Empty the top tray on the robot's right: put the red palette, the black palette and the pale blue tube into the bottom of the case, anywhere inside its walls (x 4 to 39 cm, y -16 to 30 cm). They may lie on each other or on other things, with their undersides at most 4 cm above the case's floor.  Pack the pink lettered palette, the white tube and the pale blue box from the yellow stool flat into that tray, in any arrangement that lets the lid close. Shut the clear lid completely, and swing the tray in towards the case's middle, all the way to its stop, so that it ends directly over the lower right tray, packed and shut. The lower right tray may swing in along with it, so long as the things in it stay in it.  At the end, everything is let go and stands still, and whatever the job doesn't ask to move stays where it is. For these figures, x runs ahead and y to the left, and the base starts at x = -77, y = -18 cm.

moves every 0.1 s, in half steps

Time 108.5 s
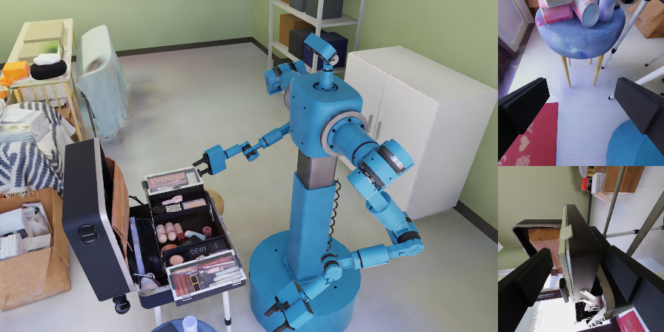C534 R427787656419514443511599508054e559755717 L514821463429567479472500596072e640755501 E500547

R500500500499500502475
R500500500500500500486
R500500500500500500494
R500500500500500500494
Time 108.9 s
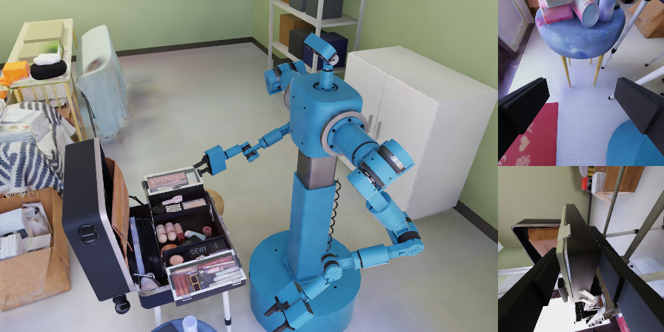C534 R427787656419514443511599508041e559755717 L514821463429567479472500596072e640755501 E500547

R500500500500500500494
R500500500500500500504
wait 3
R501488498
R504474495
R506474487
R508476482
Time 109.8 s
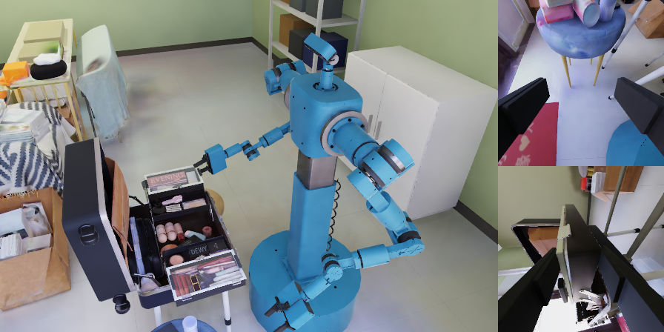C534 R427784655419515443512599509041e560754718 L515821463429567479471500596072e640755501 E500547

R509478478
R510478476
R510484476
R509490473
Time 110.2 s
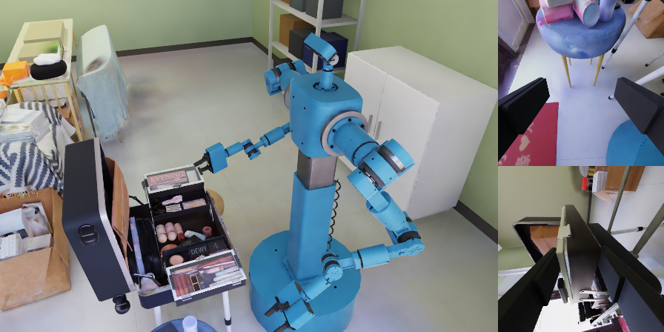C534 R429780651419515444512599509041e561754717 L515821463429567479471500596072e640755501 E500547

R506494481
R509496480
R510496476
R507496477
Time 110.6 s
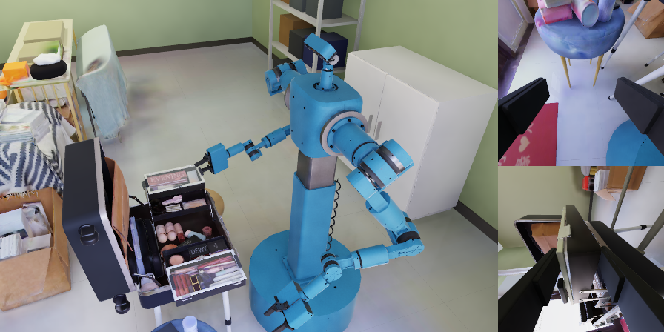C534 R430779647418514444511599509041e563755714 L514821463429567479472500596072e639755501 E500547

R509500478
R510502474
R511502472
R505500483
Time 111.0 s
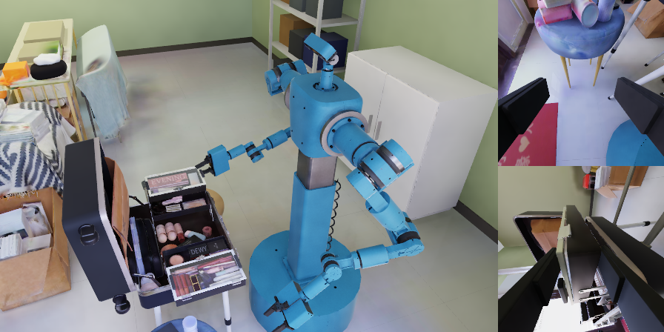C534 R432778642418513444511599508041e565756710 L514821463429567479472500596072e639755501 E500547

R505504485
R509508478
R511508472
R509506478
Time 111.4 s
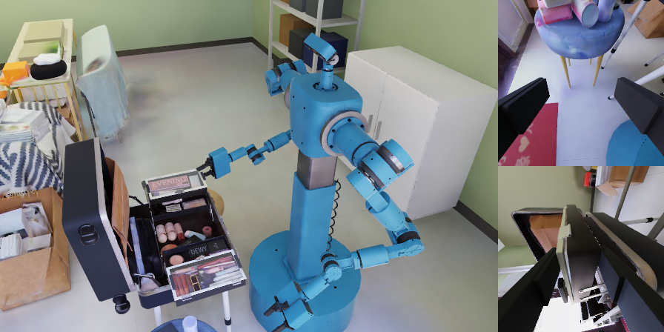C534 R434779638419513443510599508041e566757706 L514821463429567479472500596072e639755501 E500547

R507508479
R507512477
R508514475
R505510483
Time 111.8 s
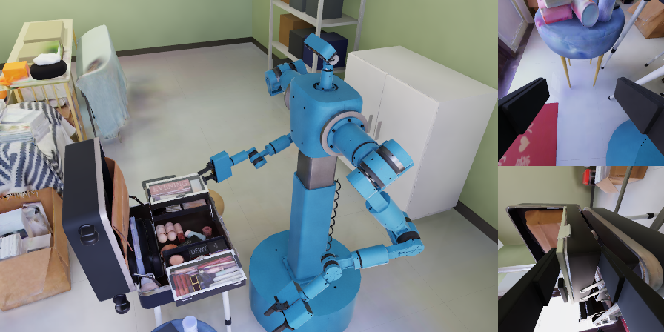C534 R435781633419513443510599508041e567758702 L514821463429567479472500596072e639755501 E500547

R502504494500500500514
hold
R500500500500500500495
R501500498500500500489
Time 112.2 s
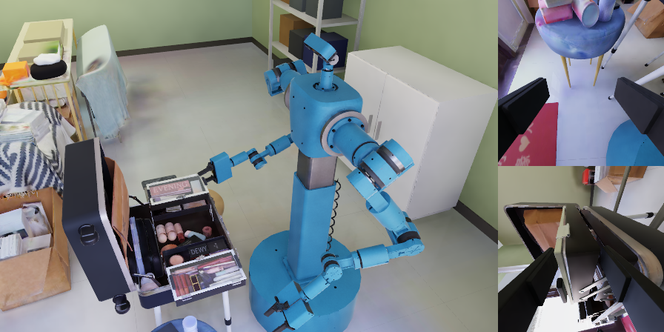C534 R435782632419513443511599508046e567758701 L514821463429567479472500596072e640755501 E500547

R500500500500500500495
hold
hold
hold
R504502501509500486500
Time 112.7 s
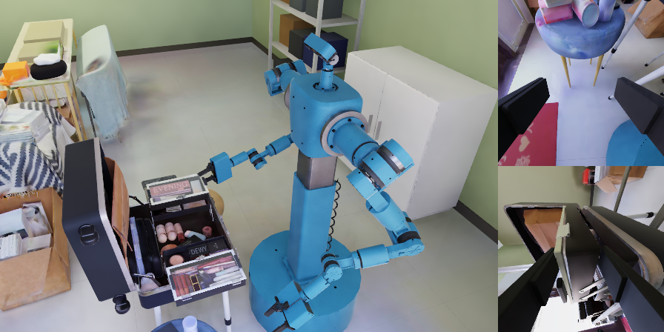C534 R436782632419516443513599509043e565757703 L514821463429567479472500596072e640755501 E500547

R507504504519500474500
R509498505521498473505
R506496506522498471505
R507494504521498473506
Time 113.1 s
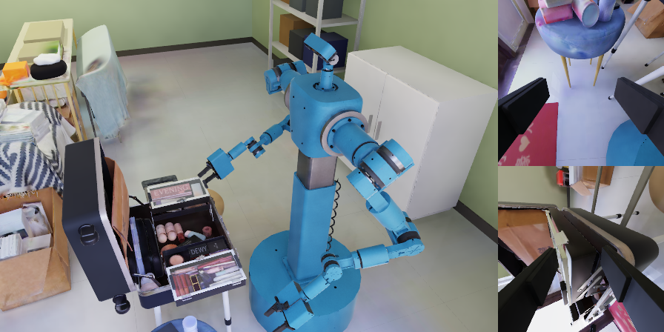C534 R437784634426543449535590524049e550753723 L514821463429567479472500596072e640755501 E500547

R505494504520498475500
R503506499513498485500
R501508484
R507516485
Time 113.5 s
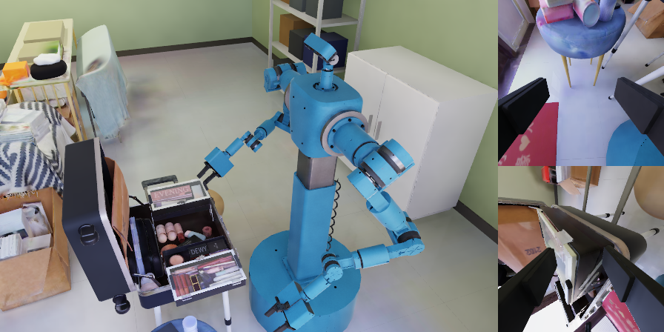C534 R438784631430552451542585531051e538751728 L515821463429567479471500596072e640755501 E500547

R509516486
R511498499
R513480511
R517452531
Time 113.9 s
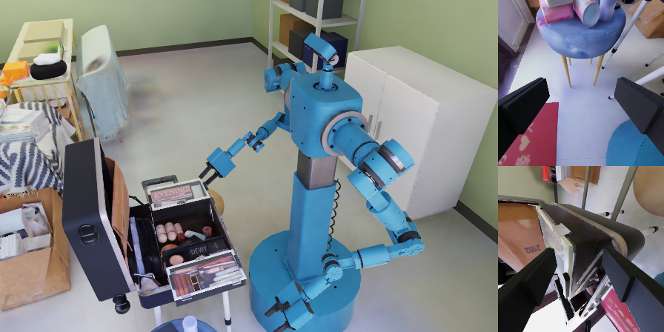C534 R440782632431552451542585531051e540751728 L515821463429567479471500596072e640755501 E500547

R523430547
R514458530
R502492507
hold
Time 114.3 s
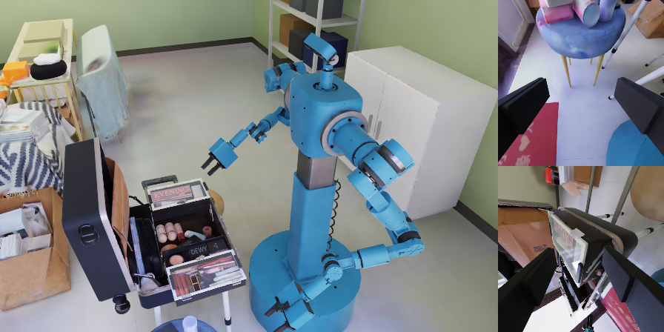C534 R443774637430552451542585531051e540747734 L515821463429567479471500596072e640755501 E500547

hold
hold
hold
hold
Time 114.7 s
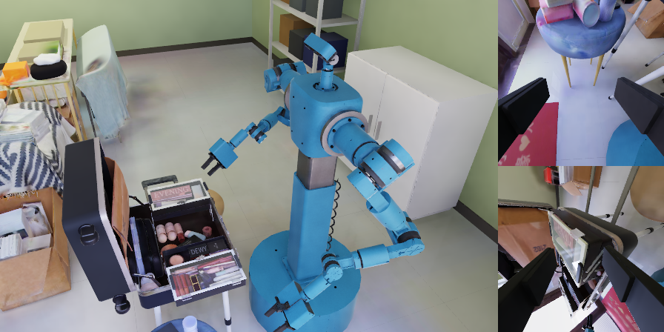C534 R443774637430552451542585531051e540747734 L515821463429567479471500596072e640755501 E500547

hold
hold
hold
hold
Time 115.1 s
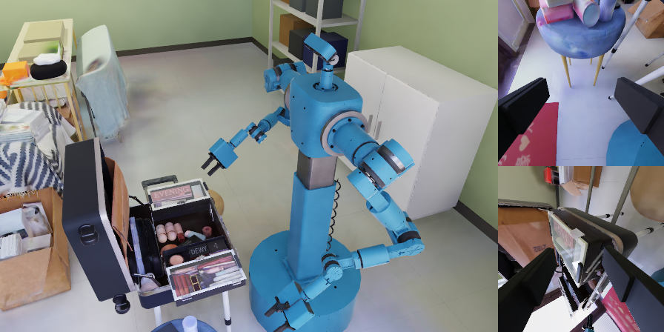C534 R443774637430552451542585531051e540747734 L515821463429567479471500596072e640755501 E500547

hold
hold
hold
hold
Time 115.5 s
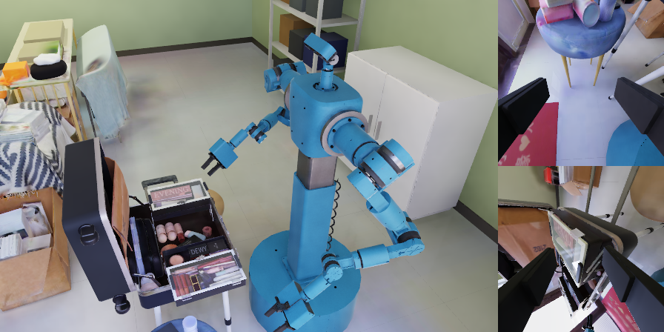C534 R443774637430552451542585531051e540747734 L515821463429567479471500596072e640755501 E500547

done
